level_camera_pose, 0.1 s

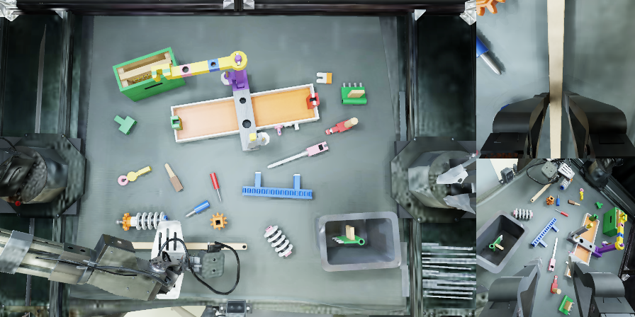R 280 384 -13, -67 74 -5, -49 -40 78, 32. L -151 685 -156, -2 100 1, -1 1 -100, 14. Camera 717, 0 100 7, 100 0 0
R570596247433574495451460578032 L462671211498600501499501400014

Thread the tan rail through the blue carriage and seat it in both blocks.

R562600245440579489451474583032 L465664215503600507494507400000
